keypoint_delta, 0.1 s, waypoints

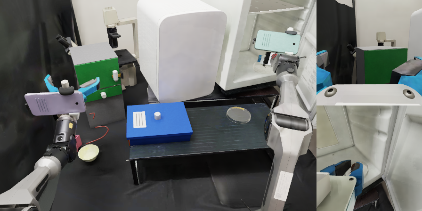R 479 456 919, 29 35 89, 95 0 -31, 16. L -307 412 714, -7 -28 96, 100 2 8, 135. Camera 744, 0 61 79, 100 1 0

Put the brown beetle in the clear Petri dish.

R504512512505502497497501500 L500500500
